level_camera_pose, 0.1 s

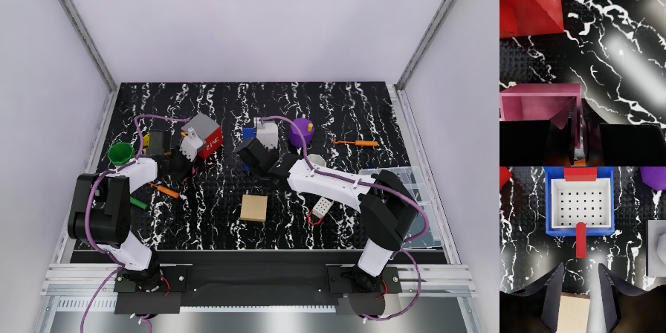R 32 828 495, -4 64 77, 100 0 6, 34. L -212 921 519, 43 77 46, 70 3 -71, 3. Camera 952, -1 86 51, 100 1 0
R508707374496564577600500506034 L447730380543577546570503429003

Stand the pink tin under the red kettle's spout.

L447733377543579543570501429043
